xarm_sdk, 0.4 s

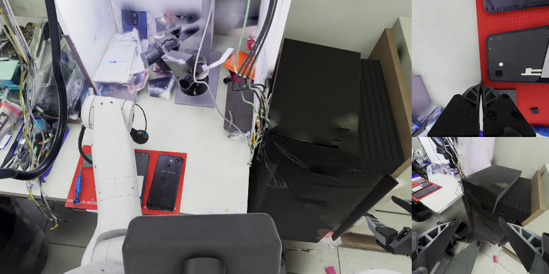R 259 -398 169, 74 33 -58, 40 -92 0, 82. L 510 218 13, 26 11 -96, -96 15 -25, 0. Camera -3 1 872, 53 -3 -85, -2 -100 2
right.set_servo_cartesian([259.1, -398.1, 168.7, -179.9, -54.3, 23.6])
right.set_gripper_position(850)
left.set_servo_cartesian([510.0, 218.0, 12.6, -165.6, 8.2, -96.7])
left.set_gripper_position(0)

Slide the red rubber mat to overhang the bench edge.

left.set_servo_cartesian([499.7, 220.5, 28.1, -155.7, 9.7, -100.4])
